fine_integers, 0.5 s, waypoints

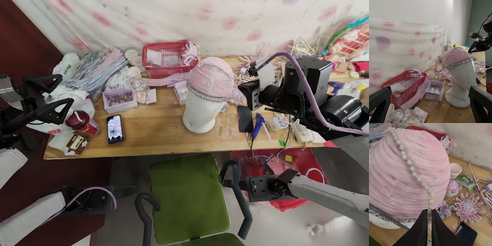R 320 -219 308, 70 39 -60, 49 -87 1, 4. L 308 318 352, 51 -85 12, -86 -51 2, 90. Camera 51 0 714, 35 -5 -93, -6 -100 3
32048,-21926,30783,-25382,-6740,-12802,400,30768,31789,35208,14816,-8208,16584,8960

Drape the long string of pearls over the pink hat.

32260,-21897,30376,-25473,-6765,-12665,297,30790,31799,35199,14805,-8223,16595,8960
